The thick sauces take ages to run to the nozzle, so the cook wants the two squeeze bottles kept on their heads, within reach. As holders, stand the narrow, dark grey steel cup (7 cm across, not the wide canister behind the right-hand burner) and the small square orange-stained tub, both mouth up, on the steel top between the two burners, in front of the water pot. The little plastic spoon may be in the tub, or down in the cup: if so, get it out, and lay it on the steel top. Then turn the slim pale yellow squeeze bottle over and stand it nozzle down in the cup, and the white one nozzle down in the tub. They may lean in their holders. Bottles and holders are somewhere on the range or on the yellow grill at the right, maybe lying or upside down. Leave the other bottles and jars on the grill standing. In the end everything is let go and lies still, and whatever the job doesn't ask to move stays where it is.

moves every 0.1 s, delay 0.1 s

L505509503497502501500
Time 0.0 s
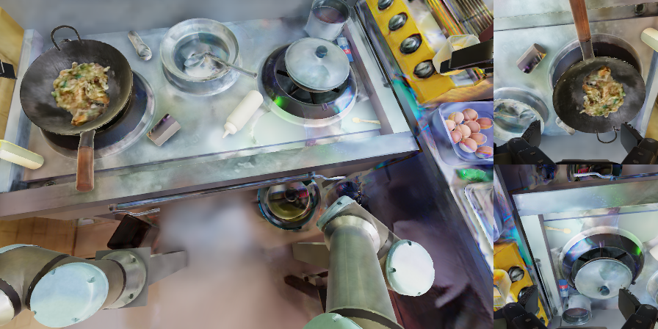C571 R607583330499588548400501496087 L390583318496587549400500493088

L510517507493504502500
L520534513487507504500
L525543517483509506500
L532552520480512507500
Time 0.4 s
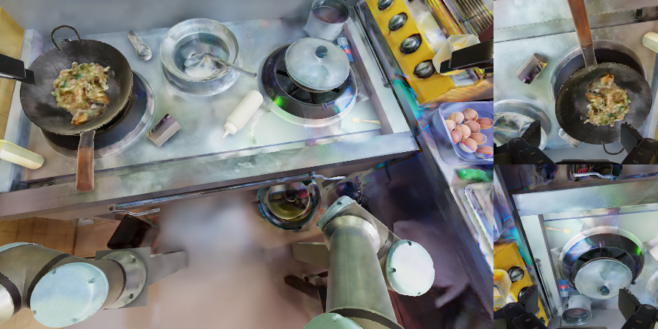C571 R607583330499588548400501496087 L394591321496592540400496498088

L533554522479513508500
L534557522478513507500
L534557523477512507500
L534557522477512507500
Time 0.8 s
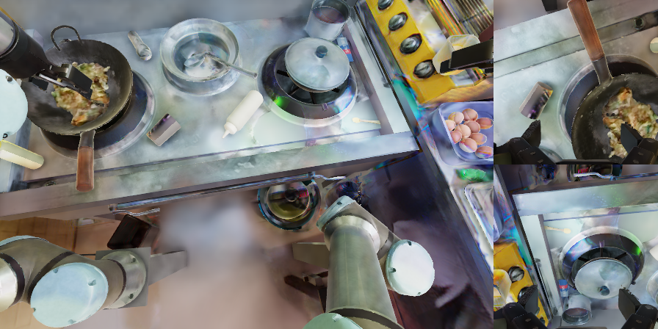C571 R607583330499588548400501496087 L404608328492598518402489514088

L535556523477513508500
L534556522478513508500
L534557523478513507500
L534557522478512507500
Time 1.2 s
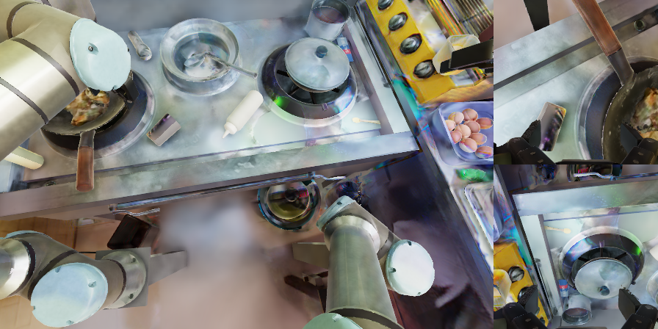C571 R607583330499588548400501496087 L418632337482598488407487535088

L534556523478513507500
L534556523478513508500
L533557523477513507500
L531553522479511507500
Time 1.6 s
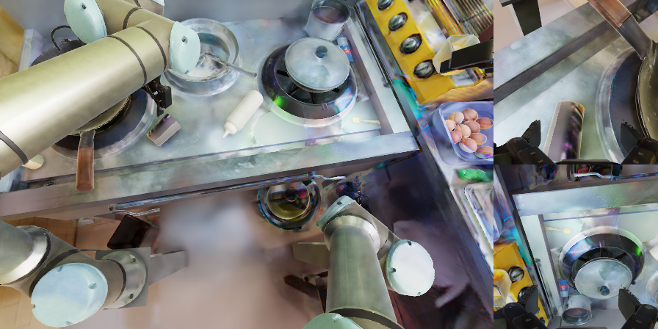C571 R607583330499588548400501496087 L428649344472591468414491550088

L529549520480511506500
L523537515485508505500
L517528511489507504500
L508513506495503502500
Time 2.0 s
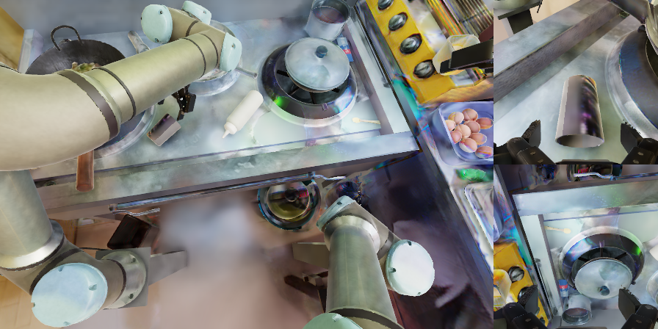C571 R607583330499588548400501496087 L439668352459577451422499563088

L504506503
hold
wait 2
L495508496
L489515491
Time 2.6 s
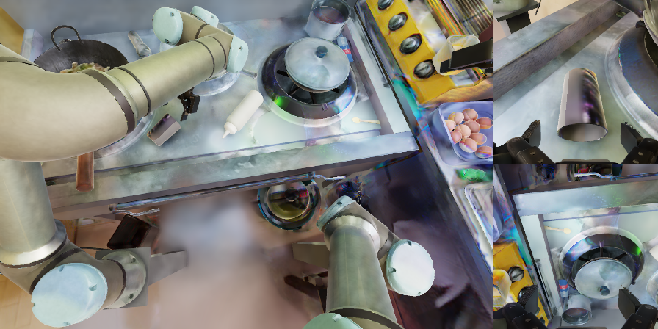C571 R607583330499588548400501496087 L441671353457575449424500565088

L486521487500499500500
L486518488
L488518489
L489516488
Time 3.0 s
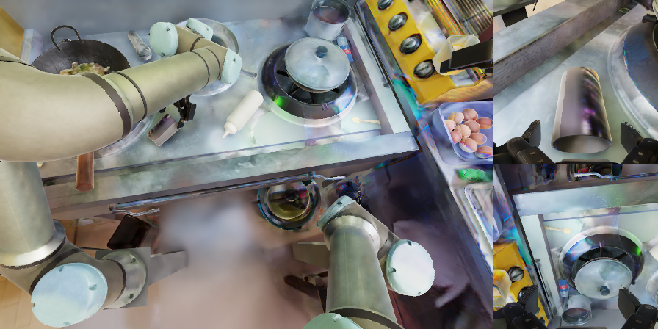C571 R607583330499588548400501496087 L436678349457574449423500564088

L491515489
L491514489
L494509494500500500460
L497503497500500500460
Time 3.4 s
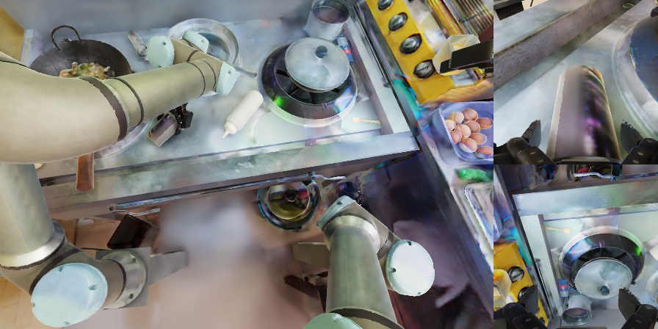C571 R607583330499588548400501496087 L433683345457574449423500564088

L500499500500500500460
L500499500500500500460
L500499500500500500460
L500499501500500500460
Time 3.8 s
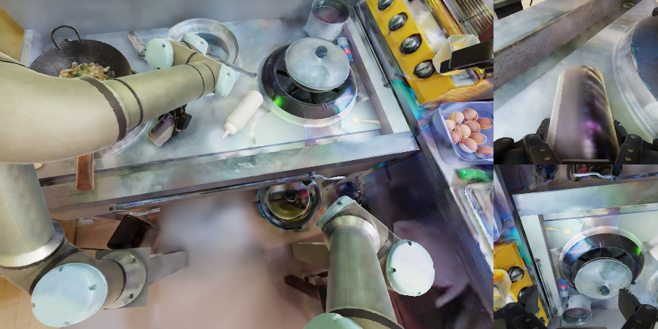C571 R607583330499588548400501496087 L433684344457574448423500564068

L500500501500500500460
hold
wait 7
L500489500
L500478500
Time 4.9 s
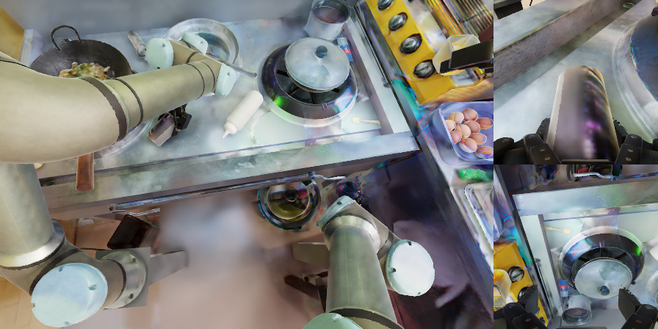C571 R607583330499588548400501496087 L433684345457574448423500564068

L501460500502499499490
L502452501505498498490
L505459503514495494490
L507472504522493490490
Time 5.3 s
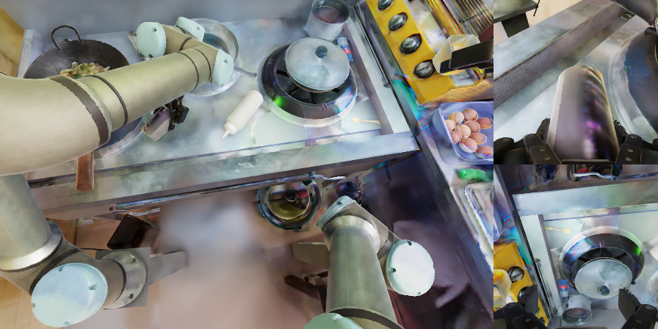C571 R607583330499588548400501496087 L433671345459577451422499563068

L508487504529491487490
L509493504530490487490
L509497505530490487490
L510497505530490487490
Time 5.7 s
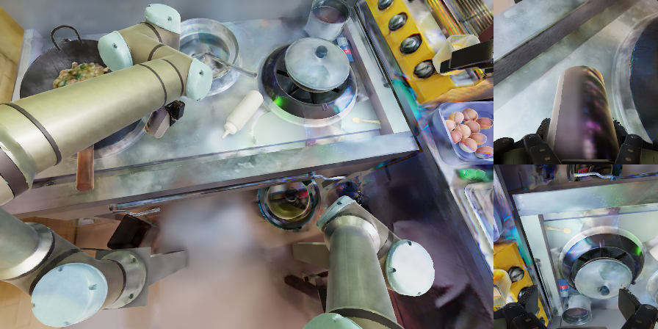C571 R607583330499588548400501496087 L436666346476594477415491552068

L510496505530491487490
L510496505530490487490
L510495505530491486490
L509495505530490486490
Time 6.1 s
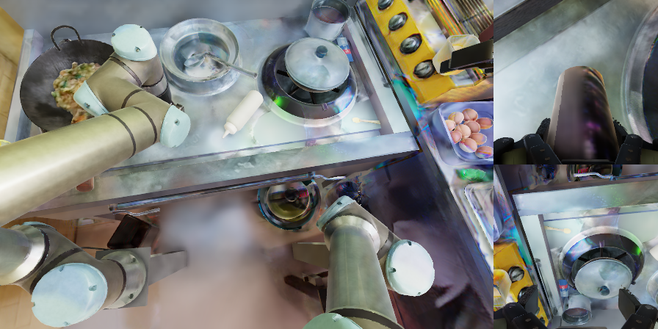C571 R607583330499588548400501496087 L439665349493599512408488537068

L509495505530490487490
L509495505530490487490
L509495505528491487490
L508496504527492488490
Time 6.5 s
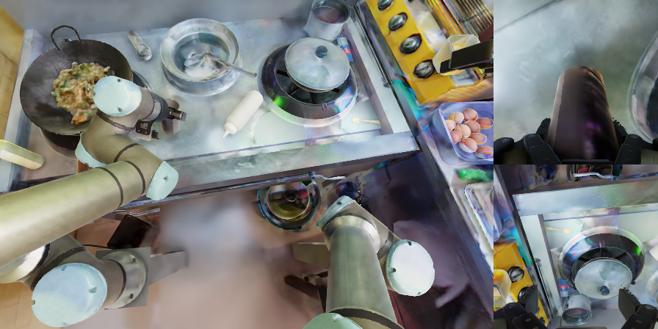C571 R607583330499588548400501496087 L442664351505587549403493522068

L506498503520493491490
L504498501515495494490
L503498501507498496490
L502500500503499498490
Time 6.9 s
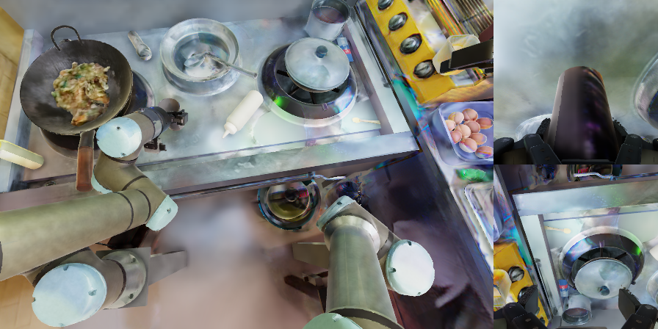C571 R607583330499588548400501496087 L444663352508572569401499513068

hold
hold
hold
hold
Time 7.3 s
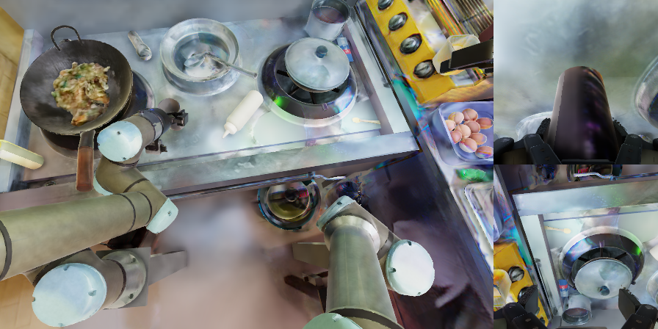C571 R607583330499588548400501496087 L444663352509571570401500512068

L501507500
L500515500
L500519500
L499518499
L500514500
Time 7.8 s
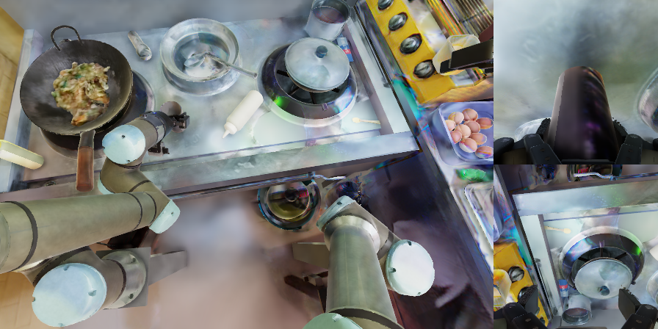C571 R607583330499588548400501496087 L444668352509571570401500512068

L500511500
L500509500
L500508500
L499506499500500500520
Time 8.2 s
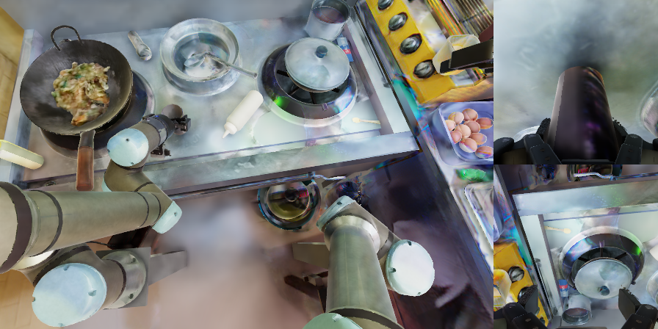C571 R607583330499588548400501496087 L444672352509571570401500512068

L499502499500500500520
L499500499500500500520
L500500500500500500515
hold
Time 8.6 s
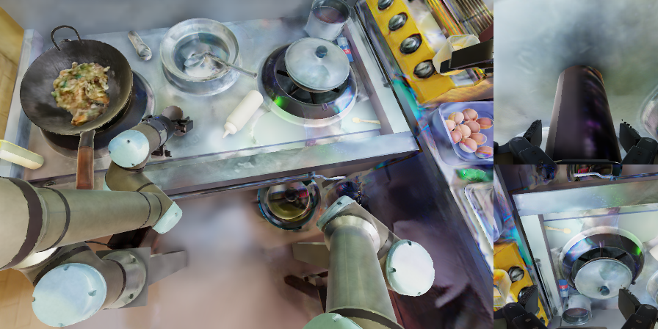C571 R607583330499588548400501496087 L444673352509571570401500512087

hold
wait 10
R508504507 L499493493
R515508515499499499500 L498485486
R530515529497498498487 L497473476
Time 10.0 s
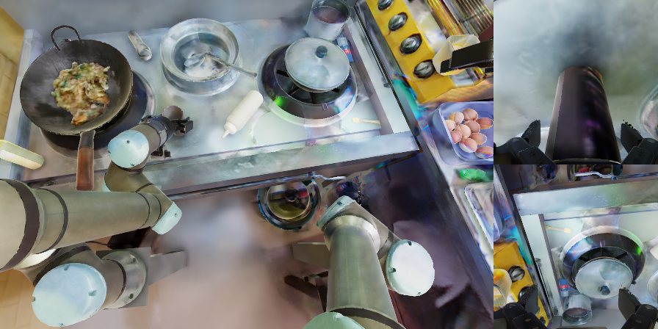C571 R607583330499588548400501496087 L444672352509571570401500512088

R538520537496498498487 L496467471
R546523545496498497478 L493461470
R548525547497497497489 L489460472499501500500
R550525549496497497481 L479454482497501500500
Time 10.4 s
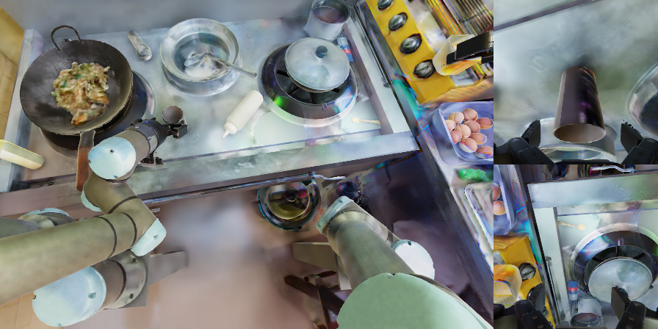C571 R622591344501590544400504493070 L442660341509571570401500512088

R550526549496497497489 L471450489496502499500
R550525549496497497481 L462445499495501498500
R550526549496497497490 L460445502494502498500
R547524546496497498482 L458444505493502499500
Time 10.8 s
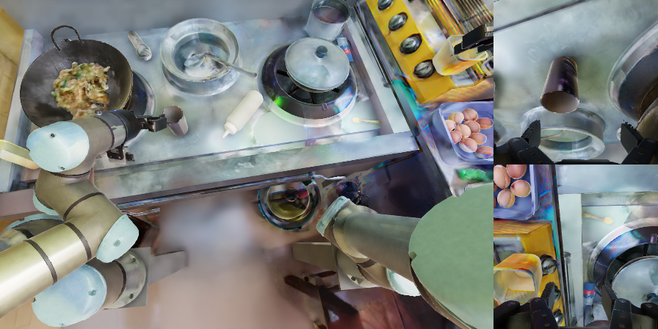C571 R640600362502592539401508489051 L431642337511575565401502514088

R545523544496498497490 L458444505493502499500
R534517533498498498488 L460448504494502499500
R526513525498499498495 L462451504495502499500
R512507512 L472463503496502499500
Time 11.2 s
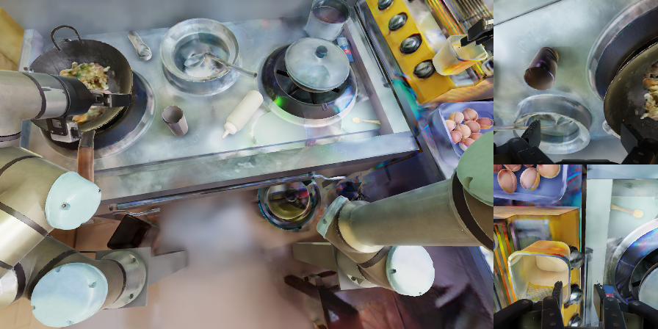C571 R654607376504593536401510486037 L418625338513580559401504516088

R505503506 L479471502497501499500
L490486501
L495493501
hold
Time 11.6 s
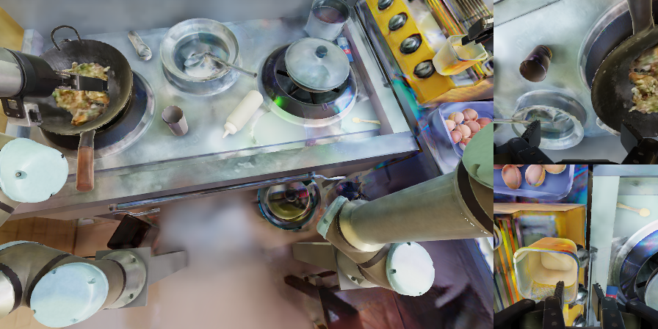C571 R657609379505594535402510485033 L410614339515582555402506518088

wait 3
R501509504500501500500
R502519508500502500500
R503526511
R502526510500502500500
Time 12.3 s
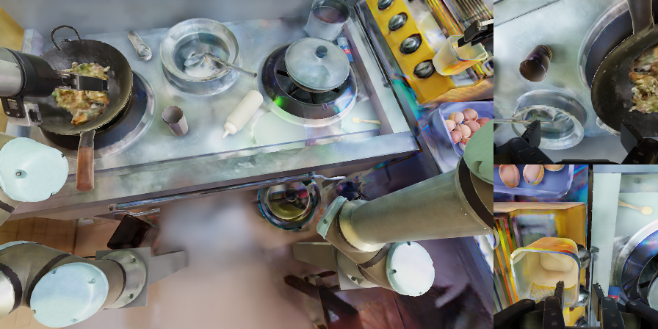C571 R657612381505594535401510487033 L410614339515582555402506518088

R502524509
R501523508
R501521508
R501521507
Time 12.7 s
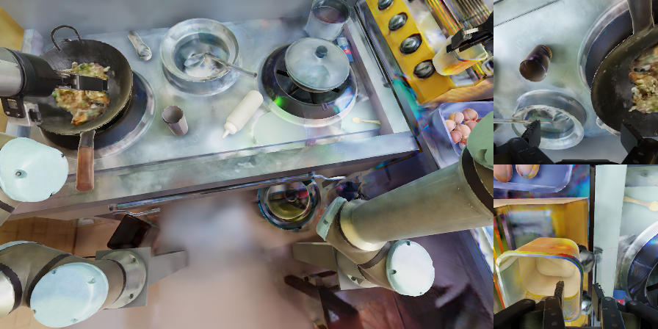C571 R658621384506593535401511488033 L410614339515582555402506518088

R501514504500500500466
R500507502500500500466
R500501500500500500466
R500500500500500500481
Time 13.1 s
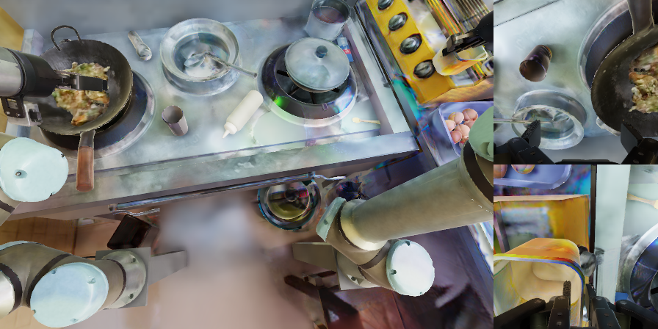C571 R658625386506593535401511488011 L410614339515582555402506518088

R500500500500500500495
R500500500500500500495
R500500500500500500495
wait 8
R500489500
R500477500
R496461498
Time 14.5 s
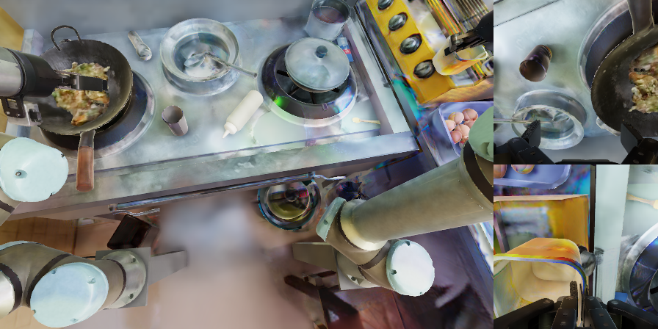C571 R658625386506594535401510488005 L410614339515582555402506518088

R491453497500499500495
R469463490500495500495
R450478484500491500495
R432496477501488500495
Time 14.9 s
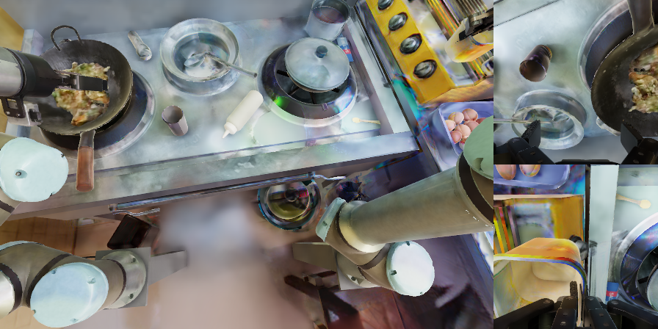C571 R655610384505594535401510487005 L410614339515582555402506518088

R430501477501488500495
R427505476500488500495
R428504477500488500495
R428506476500488500495
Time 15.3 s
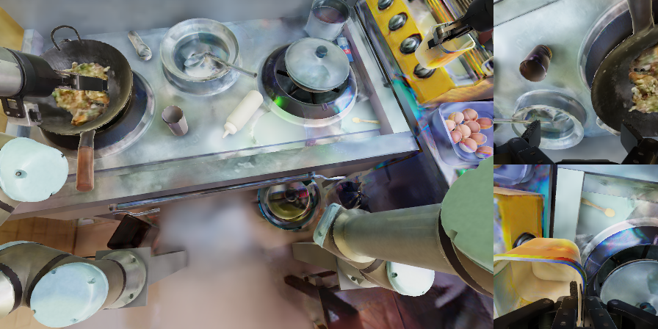C571 R626610375499594535405510470005 L410614339515582555402506518088

R428506476500488500495
R428506476500488500495
R428506476500488500495
R428508478500488500495
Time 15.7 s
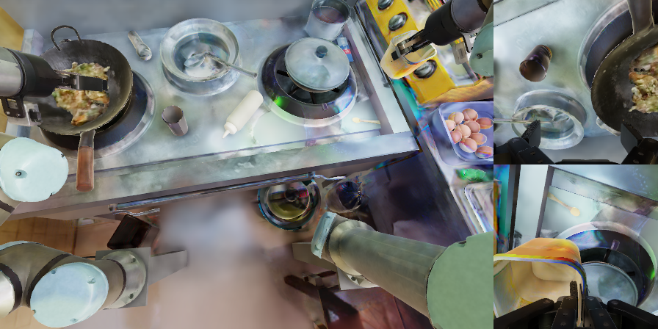C571 R604612367494594535410510458005 L410614339515582555402506518088

R428509480500488500495
R428512482500488500495
R428513483501488500495
R428516486501488500495
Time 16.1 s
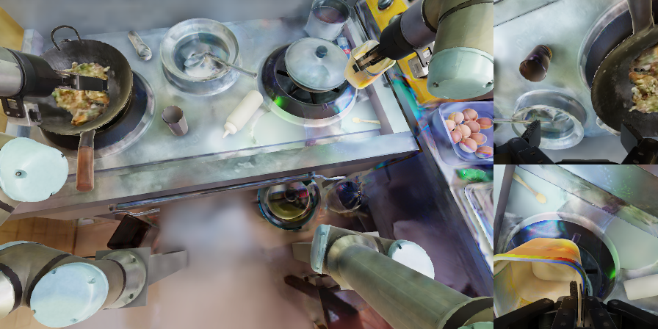C571 R574617359488594533418510443005 L410614339515582555402506518088

R428517487500488500495
R428521490500488500495
R428522491500488500495
R429525494500488500495
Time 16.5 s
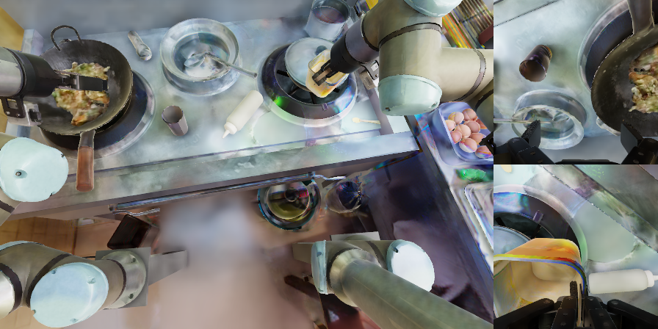C571 R548623354483593532428510432005 L410614339515582555402506518088

R429526495500488500495
R430528499500488500495
R430528500500488500495
R431530503500488500495
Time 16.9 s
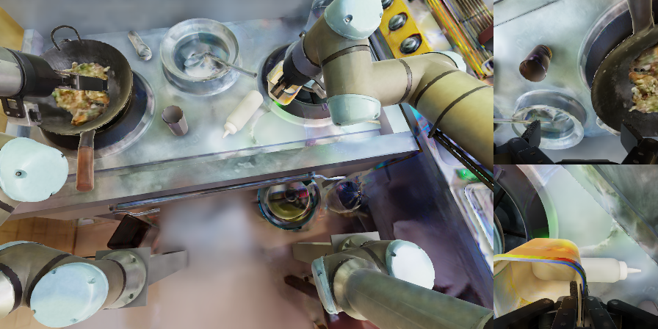C571 R523633353479593529439510421005 L410614339515582555402506518088

R432532503500488500495
R433534506500488500495
R434535507500489500495
R434536509500489500495
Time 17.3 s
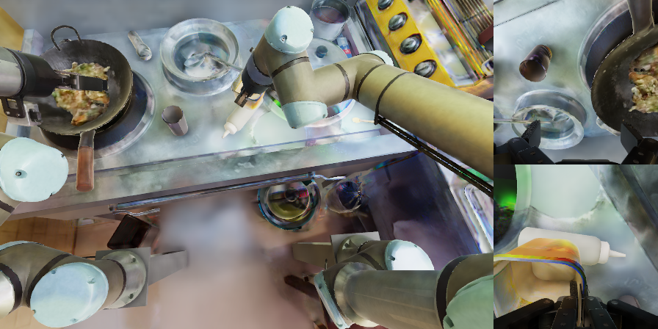C571 R498644354475593525452510413005 L410614339515582555402506518088

R434537509500489500495
R438535509500489500495
R441533508500489500495
R455525506500492500495
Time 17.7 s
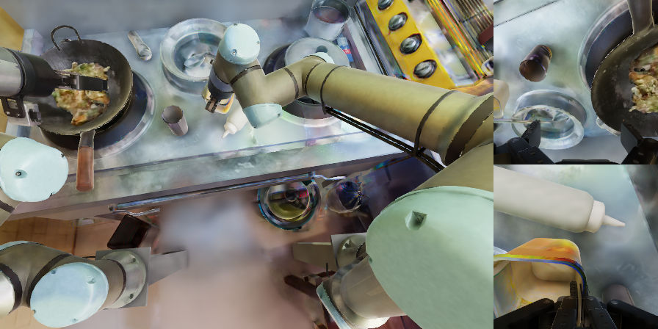C571 R478656357472593522463510408005 L410614339515582555402506518088

R466519505500494500495
R484509502
R492504501
hold
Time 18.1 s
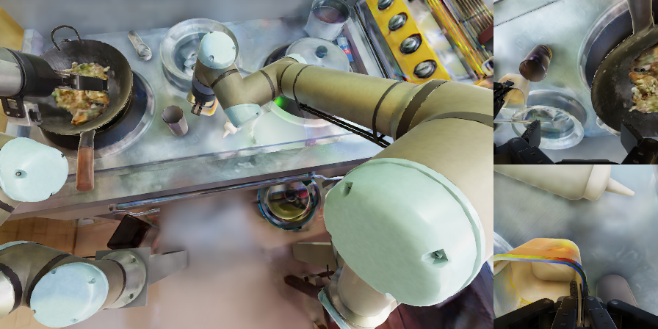C571 R464664359470594519470510405005 L410614339515582555402506518088

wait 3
R500508500
R500516500
R500520500
R500518500
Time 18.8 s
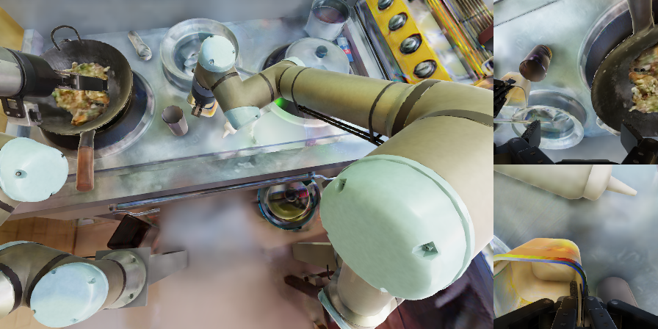C571 R464667359470593519470510405005 L410614339515582555402506518088

R500514499
R501512499
R501510499
R501509500
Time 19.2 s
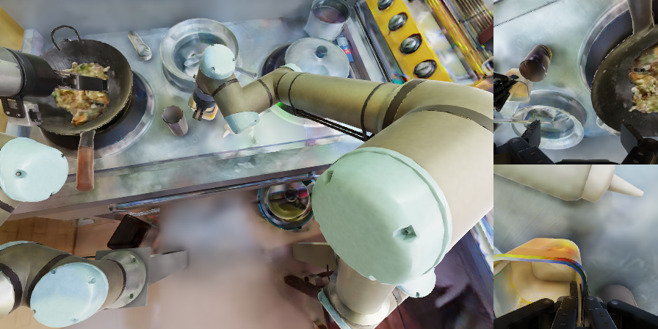C571 R464671359470593519470510405005 L410614339515582555402506518088

R500506500500500500529
R500503500500500500529
R501501499500500500529
R501501499500500500519
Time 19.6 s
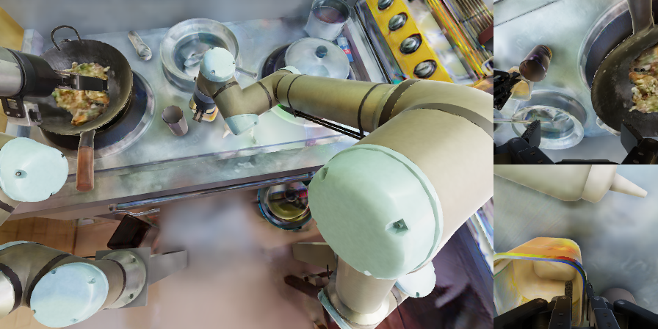C571 R464673359470593520470510405015 L410614339515582555402506518088

R501501499500500500506
hold
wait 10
R503489498 L491505496501499500500
R507478496 L481509492501498500500
